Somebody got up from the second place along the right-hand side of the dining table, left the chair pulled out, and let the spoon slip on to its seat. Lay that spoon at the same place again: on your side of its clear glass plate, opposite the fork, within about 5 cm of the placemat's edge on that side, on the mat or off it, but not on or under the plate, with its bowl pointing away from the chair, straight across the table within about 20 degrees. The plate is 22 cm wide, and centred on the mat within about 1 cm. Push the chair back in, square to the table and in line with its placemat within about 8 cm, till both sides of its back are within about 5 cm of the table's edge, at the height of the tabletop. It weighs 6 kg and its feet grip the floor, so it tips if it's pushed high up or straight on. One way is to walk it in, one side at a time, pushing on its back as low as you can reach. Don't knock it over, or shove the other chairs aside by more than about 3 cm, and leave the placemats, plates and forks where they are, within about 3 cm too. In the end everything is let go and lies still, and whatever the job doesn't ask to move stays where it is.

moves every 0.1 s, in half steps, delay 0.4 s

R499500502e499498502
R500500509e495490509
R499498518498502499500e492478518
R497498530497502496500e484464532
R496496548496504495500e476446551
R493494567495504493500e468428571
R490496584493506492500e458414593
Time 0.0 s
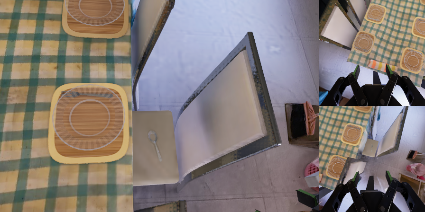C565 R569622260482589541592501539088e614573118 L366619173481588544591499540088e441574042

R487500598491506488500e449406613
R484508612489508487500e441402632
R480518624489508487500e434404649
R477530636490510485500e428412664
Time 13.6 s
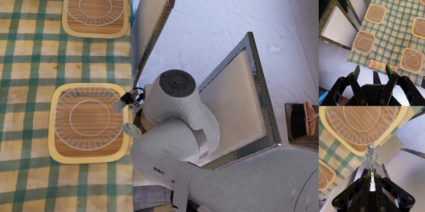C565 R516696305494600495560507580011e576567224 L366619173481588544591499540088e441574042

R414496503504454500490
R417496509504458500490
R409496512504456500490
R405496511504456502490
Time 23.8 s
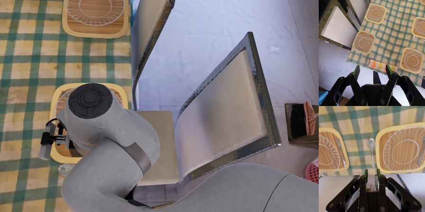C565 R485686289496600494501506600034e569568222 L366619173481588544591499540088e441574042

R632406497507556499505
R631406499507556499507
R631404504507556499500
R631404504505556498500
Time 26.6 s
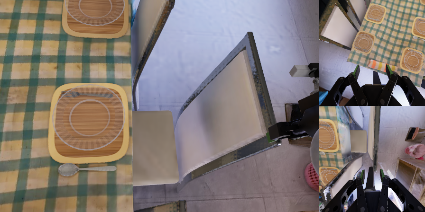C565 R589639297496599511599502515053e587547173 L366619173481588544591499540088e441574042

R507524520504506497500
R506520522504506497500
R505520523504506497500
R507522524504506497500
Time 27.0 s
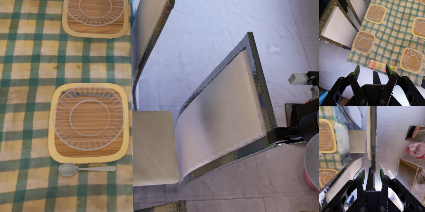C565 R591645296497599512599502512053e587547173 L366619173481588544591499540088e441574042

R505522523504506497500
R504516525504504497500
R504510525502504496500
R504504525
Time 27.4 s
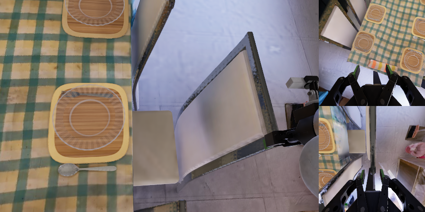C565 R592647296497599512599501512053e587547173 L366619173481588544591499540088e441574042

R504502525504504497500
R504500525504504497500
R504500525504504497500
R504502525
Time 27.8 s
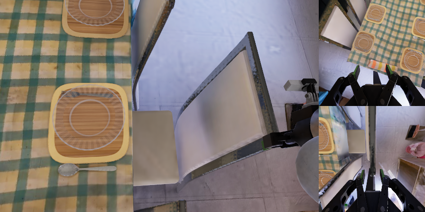C565 R592650296497599512599501512053e587547174 L366619173481588544591499540088e441574042

R504502525
R504502525
R504502525
R504502525
R504502523
R502500517
R499498513
R498494508
R499494506
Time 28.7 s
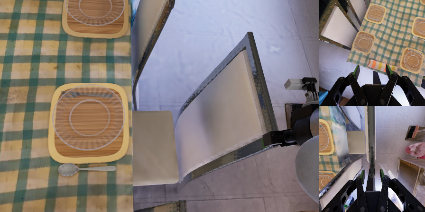C565 R592650297497599514599501511053e587547174 L366619173481588544591499540088e441574042

R500494504
R500494504
R498494504
R498494504
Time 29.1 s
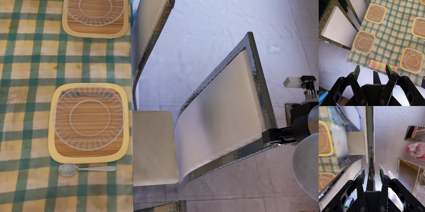C565 R592651298498599514600500510053e588547176 L366619173481588544591499540088e441574042

R498494504
R499494502
R499496502
R499496502
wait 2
R498498499498500499460
R496500498498500499460
R496502498498500499460
R498504499498500499464
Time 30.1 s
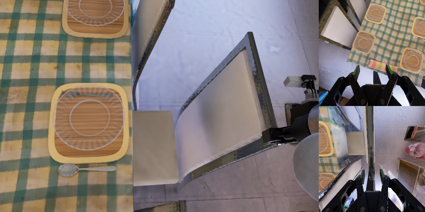C565 R592650299498599514600500510053e588547176 L366619173481588544591499540088e441574042

R487494523497504501481
R476482548496508500481
R470478559494510499482
R454470575494512499490
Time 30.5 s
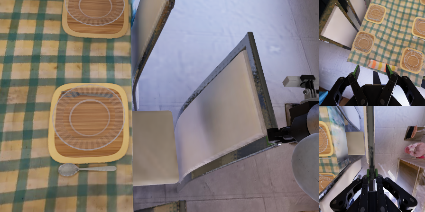C565 R592650299499599514600500510019e588547176 L366619173481588544591499540088e441574042

R440462588496514500490
R430462580497512501490
R421462568501510503490
R416468540504508505490
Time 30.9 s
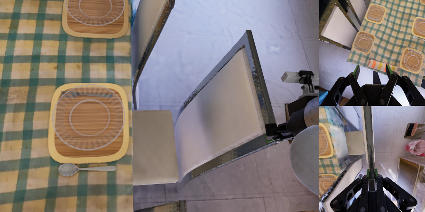C565 R591650301500599511600500506019e589547180 L366619173481588544591499540088e441574042

R410472514506508506490
R402476487506512506490
R398476466506516506490
R388478443506520506490
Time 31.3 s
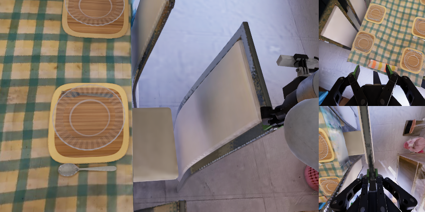C565 R589648308503600507600497501020e590548187 L366619173481588544591499540088e441574042

R381482421508522507490
R392484431508518507490
R390486426508518507490
R388486425509520509490
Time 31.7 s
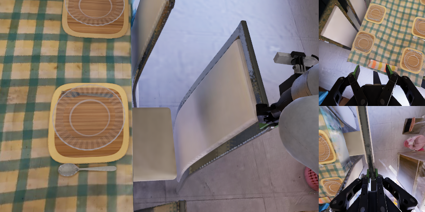C565 R586646307504600506600497497020e589548186 L366619173481588544591499540088e441574042

R390486426509520509490
R382486424508522511490
R377486421508522511490
R381486430509520509490
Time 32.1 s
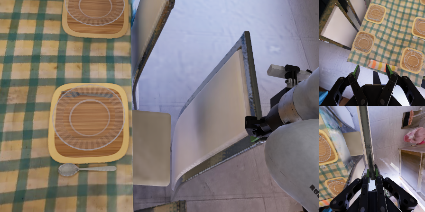C565 R579646297506600506599495487020e587547178 L366619173481588544591499540088e441574042

R378486431509522509490
R377488432510522510490
R385488443510520510490
R392488452510518510490
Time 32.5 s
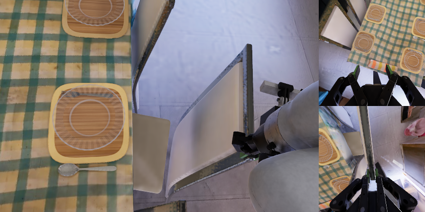C565 R571646286507600505597494477021e585547169 L366619173481588544591499540088e441574042

R399488460510516510490
R428500453512504511490
R454512443515494510490
R468512455515492510490
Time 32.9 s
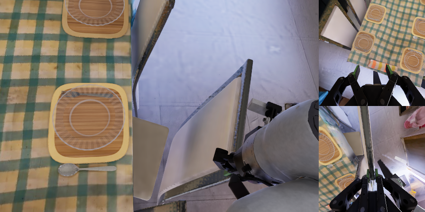C565 R561646276509600505594493466021e583548160 L366619173481588544591499540088e441574042

R489518450515488510490
R507522447516484509490
R519524449516482509490
R515518460514488508490
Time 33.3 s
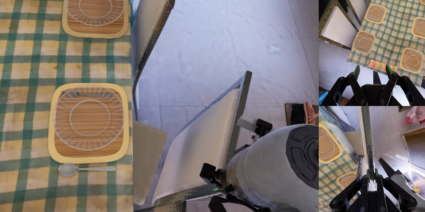C565 R555647268509599505593494463021e583550153 L366619173481588544591499540088e441574042

R510514474512492507490
R510508482509496505531
R509504487504496505531
R519502520511496501531
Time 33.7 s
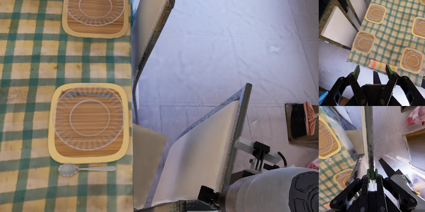C565 R554650260508599508594495466020e584552144 L366619173481588544591499540088e441574042

R528498548514496499522
R538498567517496498509
R547504581516496495500
R549510589516496493500
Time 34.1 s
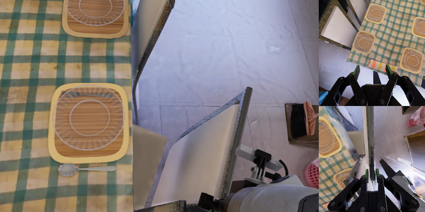C565 R554650258506599512595498468035e586554140 L366619173481588544591499540088e441574042

R546512590514496492500
R542510594514496492500
R538508596514496492500
R535506595514496492500
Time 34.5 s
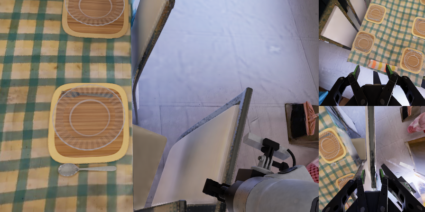C565 R557648268506597522595501468051e584553142 L366619173481588544591499540088e441574042

R535506595514496492500
R535506597514498492500
R535506595514500492500
R535506595514500492500
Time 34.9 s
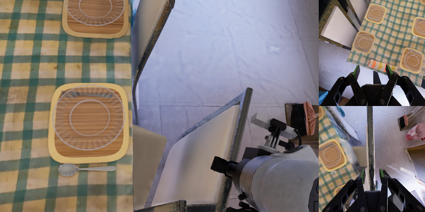C565 R562649281509595531595502468051e582551151 L366619173481588544591499540088e441574042

R534506596516502493500
R533506594515502494500
R534506596515502494500
R532506595515500494500
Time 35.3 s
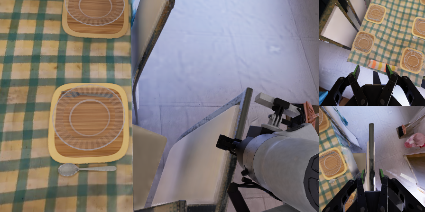C565 R567649295512591539595501470051e581549161 L366619173481588544591499540088e441574042

R529504592515500494500
R521506569511500497500
R520504559508502498500
R518502551508502498500
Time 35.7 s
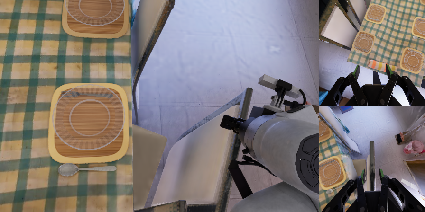C565 R572649308515587547595500470051e581548172 L366619173481588544591499540088e441574042

R516498545508500498500
R514500540508500498500
R514500533
R514500528
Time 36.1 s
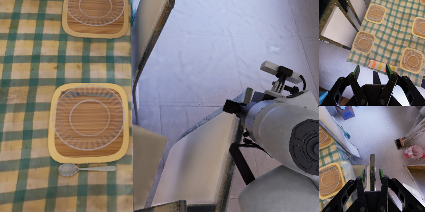C565 R575650318516584552595500470051e583548182 L366619173481588544591499540088e441574042

R511500526504500497500
R512500525
R510500524505500498500
R511500522
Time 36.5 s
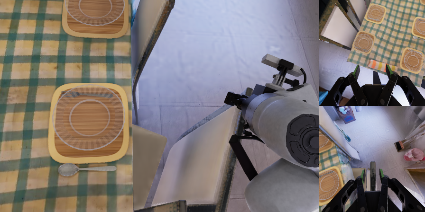C565 R576649323517582555595500470051e585548186 L366619173481588544591499540088e441574042

R509500516
R508500511
R506500506
R505498503
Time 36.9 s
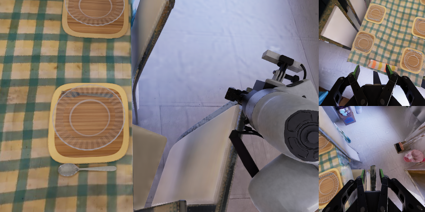C565 R577649327518580557595500470051e587549189 L366619173481588544591499540088e441574042

R504498502
R504498502
R506498501
R506498501
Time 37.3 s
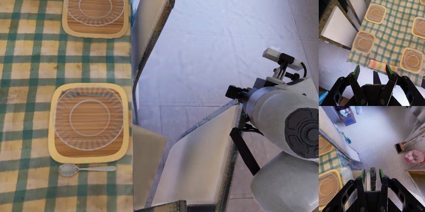C565 R577650328518580557595501470051e588549191 L366619173481588544591499540088e441574042

R506498501
R506498501
R506498501
R506498501
R504498500
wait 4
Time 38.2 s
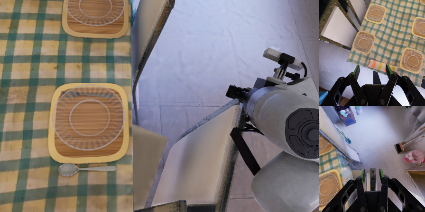C565 R578650329518580557595500470051e588549191 L366619173481588544591499540088e441574042

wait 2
R500500500500502500460
R497502501500504500460
R497506501500504500460
R497508501498502499467
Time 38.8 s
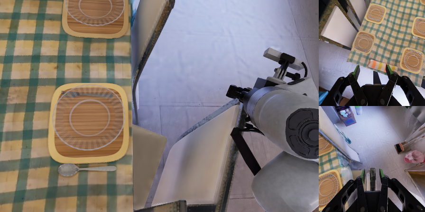C565 R578650329518580557595500470051e588549191 L366619173481588544591499540088e441574042

R478498479501496498482
R460486457501490498482
R454482447502488496482
R434472434504484497490
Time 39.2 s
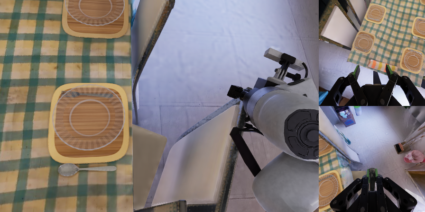C565 R578649329519579558595501469019e588549191 L366619173481588544591499540088e441574042

R415464421506482494490
R409462429506482494490
R403464440506482494490
R405470468505480496490
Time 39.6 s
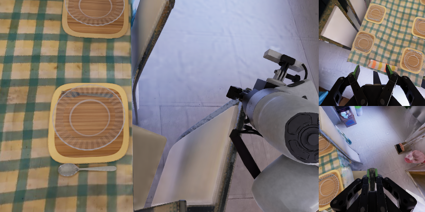C565 R577649328517579559595502470018e587549189 L366619173481588544591499540088e441574042

R405474493504478497490
R410480523503476499490
R410482544502472501490
R401484571502466501490
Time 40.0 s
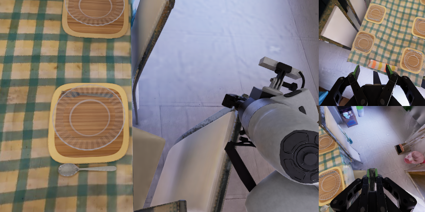C565 R573646322518578560596500472018e583548183 L366619173481588544591499540088e441574042

R398484594500462500490
R403486586502466501490
R400486591501464503490
R397486592502464501490
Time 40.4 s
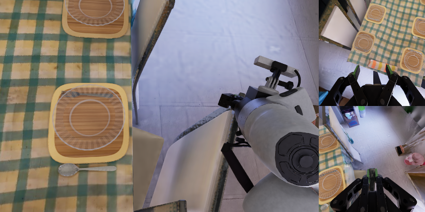C565 R570645323516577561597499475018e583548184 L366619173481588544591499540088e441574042

R393486590500464500490
R385484592500464500490
R377482594502462501490
R375480586503462499490
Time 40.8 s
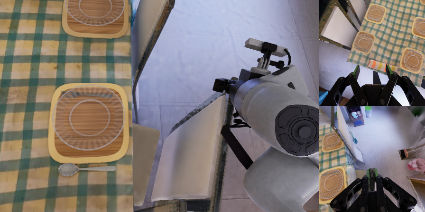C565 R567645335510577562599499485018e589550195 L366619173481588544591499540088e441574042

R367480584503462499490
R362480584503460499490
R365480574503462499490
R362480572503462499490
